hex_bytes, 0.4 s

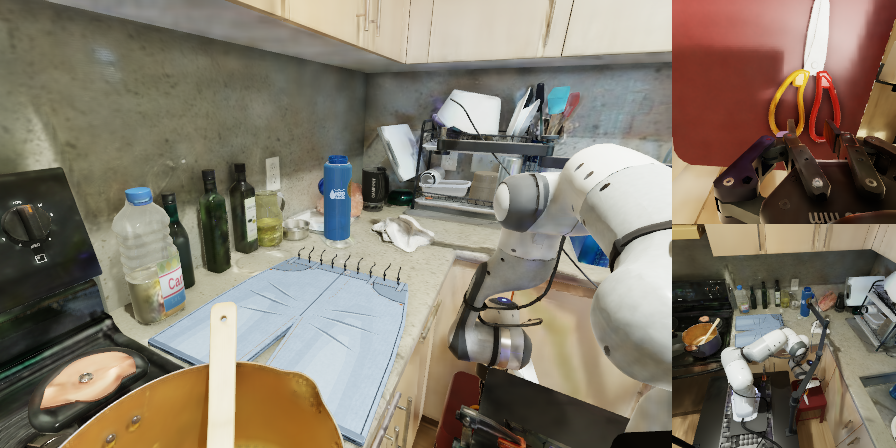R 434 815 694, -1 100 -7, -35 -7 -93, 38. Camera 432, 0 34 94, 100 -1 0

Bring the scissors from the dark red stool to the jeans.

7F78068EA8007FC8018FC
